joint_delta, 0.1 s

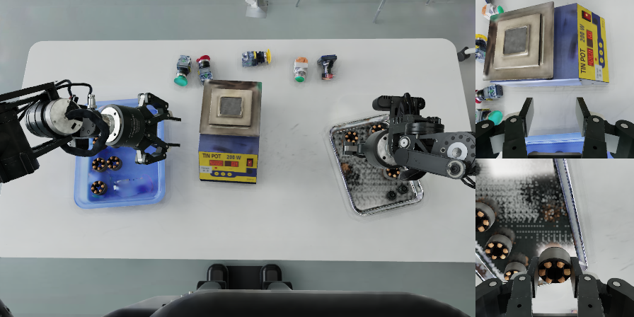R joints 96 -33 -46 90 -24 9 -23, 382 -258 83, 27 4 -96, 3 100 5, 35. L joints -99 40 41 -86 -63 -6 24, 396 160 157, 23 -51 -83, -96 3 -28, 51. Camera 135 1 859, 28 3 -96, 2 -100 -3

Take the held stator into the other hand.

R532452502553477492528487 L502518490478504466486499
